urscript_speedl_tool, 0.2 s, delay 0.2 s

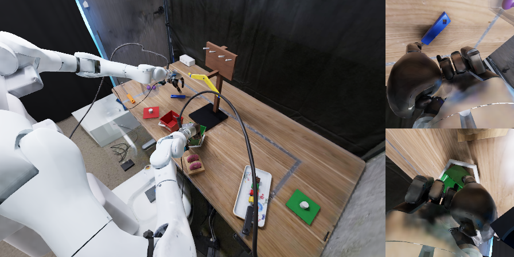R -19 687 516, 18 97 16, -46 23 -86, 17, tips -20 -147 242, -19 -172 241, -5 -142 145, 21 -138 143, 37 -147 131. L -89 679 929, 19 98 -1, 7 0 100, 50, tips -46 138 233, -47 199 231, -20 155 132, 0 156 130, 15 166 116. Camera 750, -1 76 65, 100 1 0

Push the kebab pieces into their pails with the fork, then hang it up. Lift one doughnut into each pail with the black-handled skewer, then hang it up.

speedl(in_tool([0.008, 0.011, -0.065, 0.00, 0.00, 0.00]), a=5) # right
rq_move(186) # right
set_thumb([0.000, 0.000, 0.000]) # right
set_index([0.000, 0.000, 0.000]) # right
set_middle([0.000, 0.000, 0.000]) # right
set_ring([0.000, 0.000, 0.000]) # right
set_little([0.000, 0.000, 0.000]) # right
speedl(in_tool([0.000, 0.000, 0.000, 0.00, 0.00, 0.00]), a=5) # left
rq_move(123) # left
set_thumb([0.000, 0.000, 0.000]) # left
set_index([0.000, 0.000, 0.000]) # left
set_middle([0.000, 0.000, 0.000]) # left
set_ring([0.000, 0.000, 0.000]) # left
set_little([0.000, 0.000, 0.000]) # left
